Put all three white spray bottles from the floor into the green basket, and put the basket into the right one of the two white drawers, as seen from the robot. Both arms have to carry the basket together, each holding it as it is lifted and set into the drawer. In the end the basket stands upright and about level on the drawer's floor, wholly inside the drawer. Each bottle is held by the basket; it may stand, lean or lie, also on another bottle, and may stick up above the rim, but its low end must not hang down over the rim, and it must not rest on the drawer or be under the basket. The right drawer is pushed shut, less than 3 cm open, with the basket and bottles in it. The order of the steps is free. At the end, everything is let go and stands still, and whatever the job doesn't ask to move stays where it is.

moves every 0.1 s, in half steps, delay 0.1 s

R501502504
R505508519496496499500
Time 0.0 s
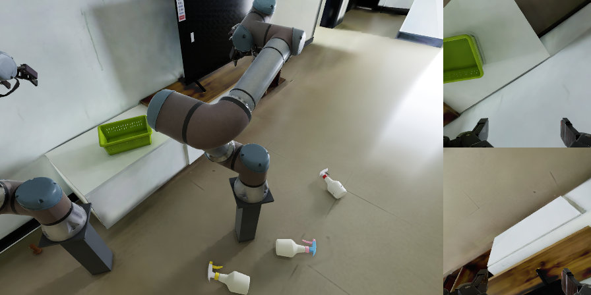C544 R526621511488587548403500476087 L310620460488588547403499477087

R511520543492492497500
R513536572489484496500
R516554602483478493500
R513578630479472490500
R506606658476468487500
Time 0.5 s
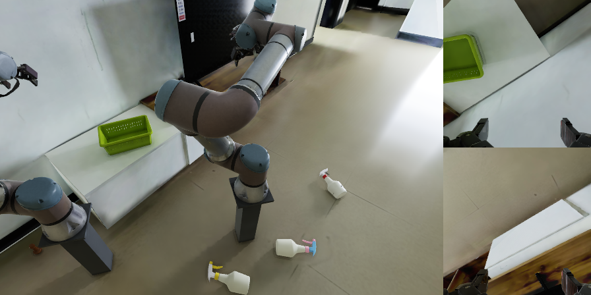C544 R527625519487589543404500471087 L310620460488588547403499477087

R492638677474462485500
R473672692470458484500
R472642652478466488500
R456666653476466486500
R438692651477464484500
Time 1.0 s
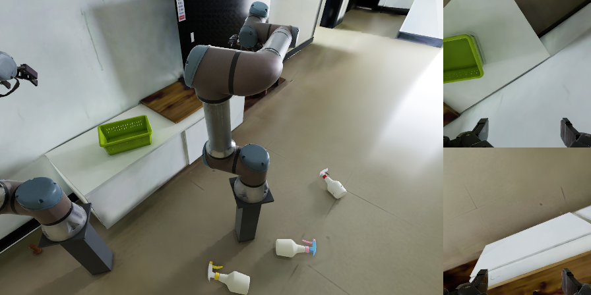C544 R526645543486595527411501454087 L310620460488588547403499477087

R446658618482470487500
R429688621481466484500
R414712616479464484500
R427674588482472487500
R414696584482468485500
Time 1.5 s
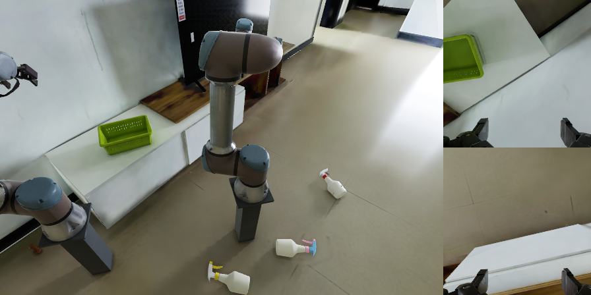C544 R517672562490598515421501439087 L310620460488588547403499477087

R405708574482468485500
R399720565483466483500
R401716553484468485500
R412690539486472485500
R433644524490480490500
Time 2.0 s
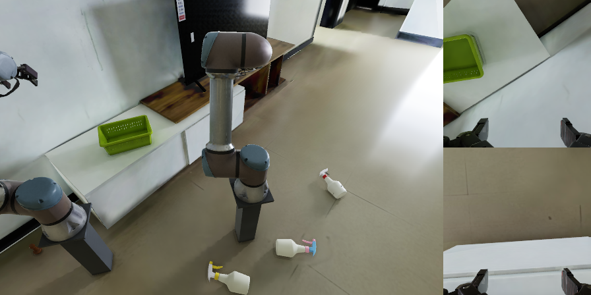C544 R505699573496600505431501428087 L310620460488588547403499477087

R455594514493486493500
R472554509497492495500
R485528505
R491514504
R495506503
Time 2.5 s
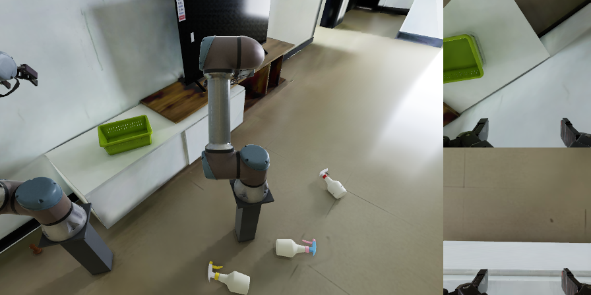C544 R497717575500600500437500422087 L310620460488588547403499477087

R498502502
hold
hold
R500508500500500500460
R502514500500500500460
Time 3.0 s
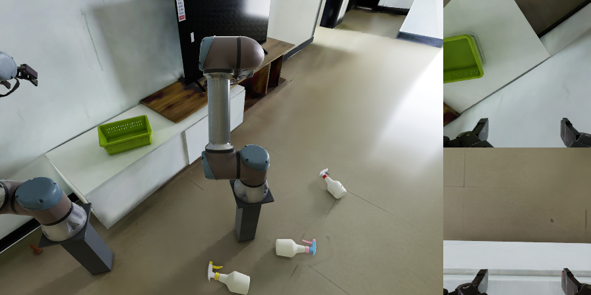C544 R497717575500600500437501422087 L310620460488588547403499477087

R502514500500500500460
R502518498
R502518498500500500460
R502520498500500500460
R505520497500500500460
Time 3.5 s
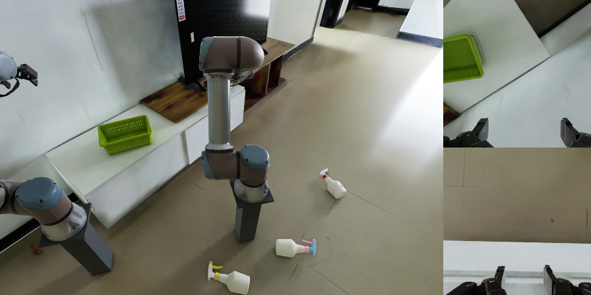C544 R497719575500600501437501422049 L310620460488588547403499477087

R505518497500500500460
R505518497500500500460
R504516499500500500471
R502512498500500500485
R502512500500500500492
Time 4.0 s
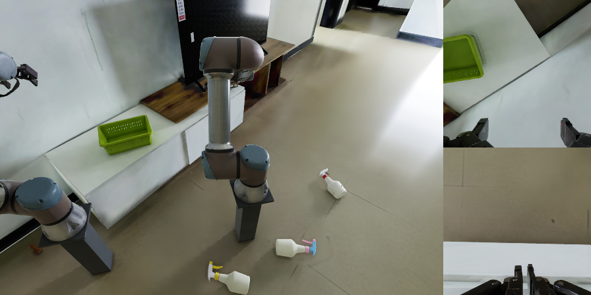C544 R497722575500600501437501422006 L310620460488588547403499477087

R500510502
R497510504
R497510504
R497508504
R497506504
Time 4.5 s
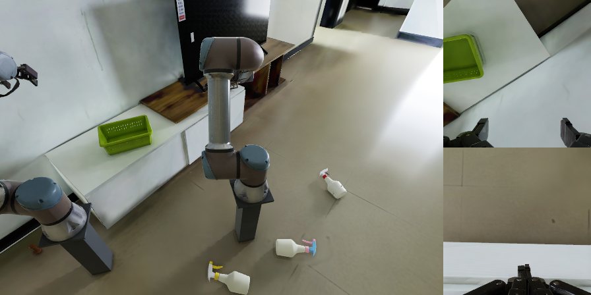C544 R497723575500600500437501422001 L310620460488588547403499477087

R495506503
R495506503
R495506503
R497504504
R497506504
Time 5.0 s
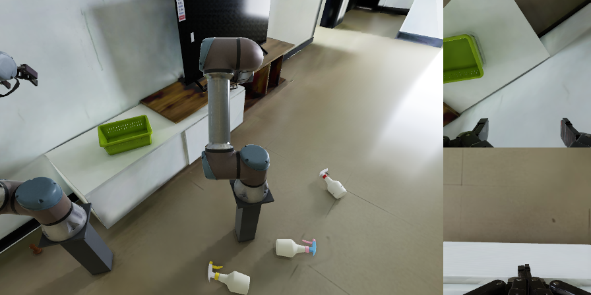C544 R497724575500600500437501422001 L310620460488588547403499477087

R500506502
R500506502
R500506502
R500506500
R500504500
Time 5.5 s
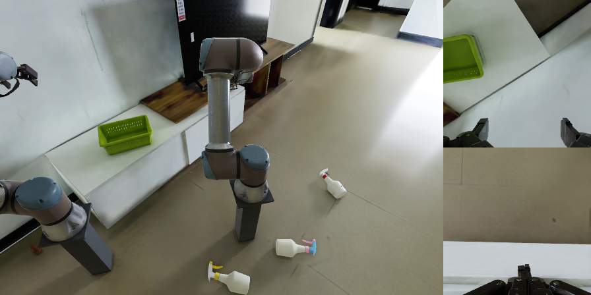C544 R496725576500600501437501422001 L310620460488588547403499477087

hold
R500504498
R500504498
R500504498
R500504498
R500504498
R500504498
R500504498
R500504498
R500504498
R500504498
R500504498
R501504496
R501506496
R503506494
R505506493
R508506489
R500500500
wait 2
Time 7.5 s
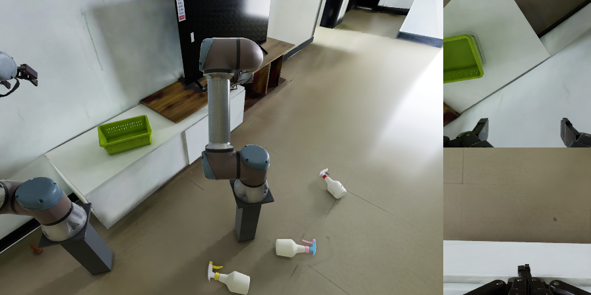C544 R497725576500600501437501422001 L310620460488588547403499477087

hold
hold
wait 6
R500492500
R500482500
R500482500
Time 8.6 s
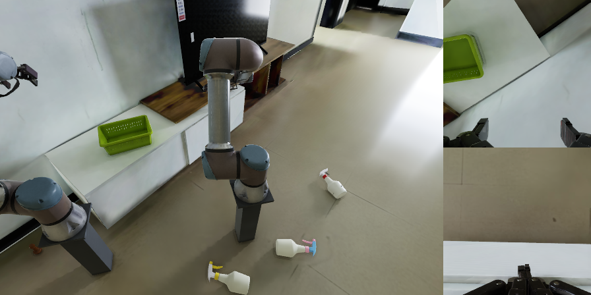C544 R497725576500600500437501422001 L310620460488588547403499477087

R500482500
R500484502
R500490502
R500492502
R500494502
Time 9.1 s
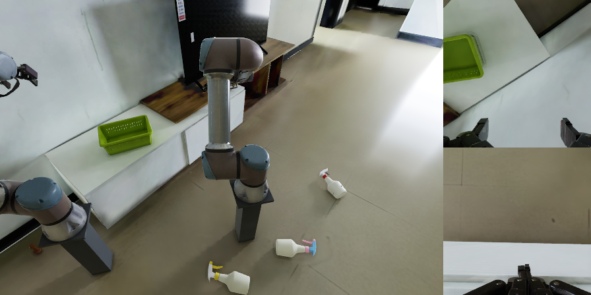C544 R497724576500600500437500422001 L310620460488588547403499477087

R500494502
R500496502
hold
hold
hold
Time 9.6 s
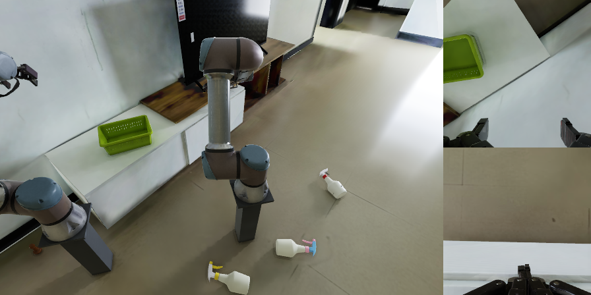C544 R496723576500600501437501422001 L310620460488588547403499477087

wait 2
R503500496
R505500493
R508500491
R508500489
R505502493
R503504496
R500506498
R500508500
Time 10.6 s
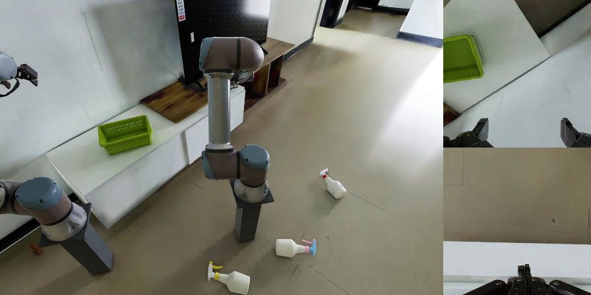C544 R497723575500600501437501422001 L310620460488588547403499477087

R500508500
R498510500
R498512500
R498512502
R496512501
R498510502
R498510500
R500510500
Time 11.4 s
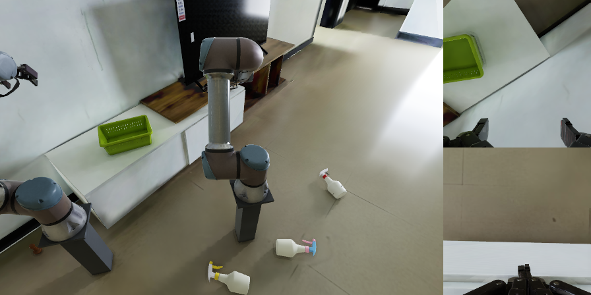C544 R497724576500600501437501422001 L310620460488588547403499477087

R500512498
R500512498
R500512498
R500510498
R500508498
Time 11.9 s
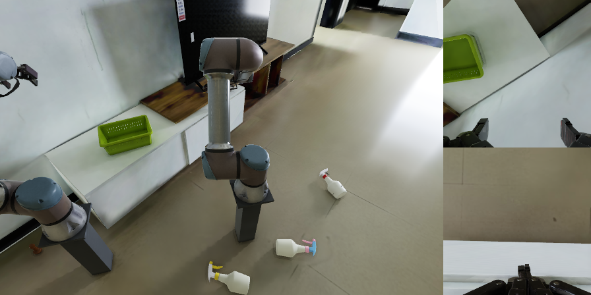C544 R496725576500600501437501422001 L310620460488588547403499477087

R501508496
R501506496
R501506496
R501506496
R500506498
R500506498
R500504498
R500504498
R500504498
R500504498
R500504498
R500504498
R500504498
R500504498
R500504498
R500506498
R501506496
R503506494
R505506493
R508506491
R510506488
R515506484
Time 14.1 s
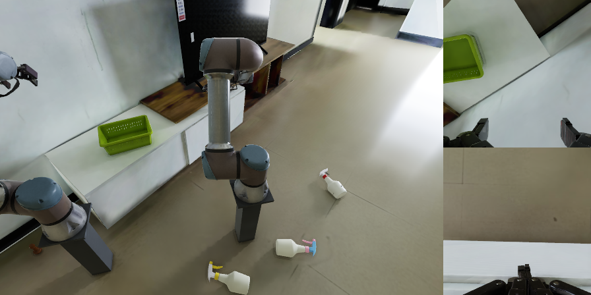C544 R497725576500600502437501422001 L310620460488588547403499477087

R517506483
R520506481
R522506480
R522506480
R524506478
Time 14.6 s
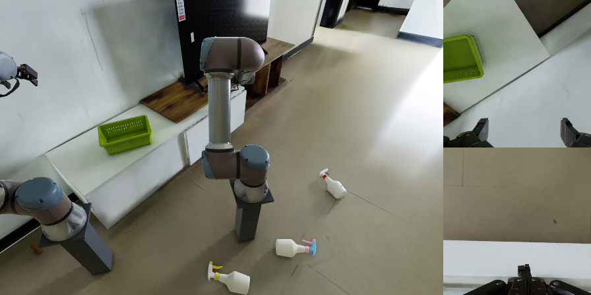C544 R499725574500600502437501422001 L310620460488588547403499477087

R524506478
R524506480
R519506483
R517506483
R517506485
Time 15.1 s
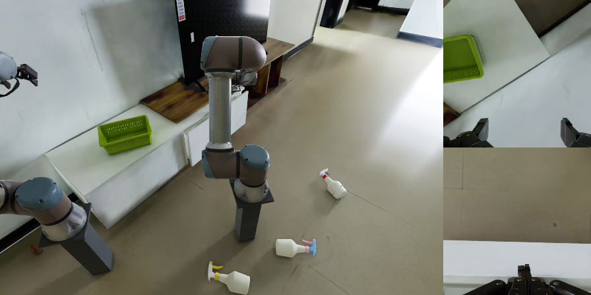C544 R502725572500600501438501422001 L310620460488588547403499477087

R515506484
R515506486
R515506486
R512506488
R512506488
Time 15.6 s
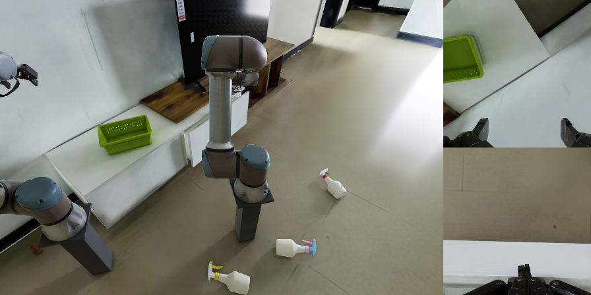C544 R503725570500600502437501422001 L310620460488588547403499477087

R512506490
R510502492
R508498491
R503492494
R500484498
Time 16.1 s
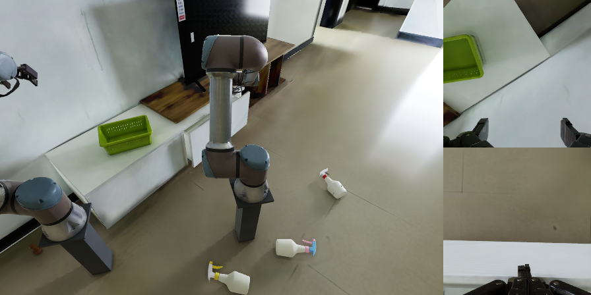C544 R505725569500600501437501422001 L310620460488588547403499477087

R498484500
R497486504
R499488504
R500492502
R500494502
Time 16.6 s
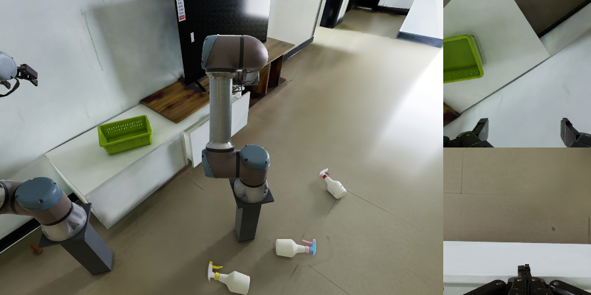C544 R504724569500600500437500422001 L310620460488588547403499477087

R500496502
R500496502
R500496502
R500496502
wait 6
R493500505
R484500511
R477500516
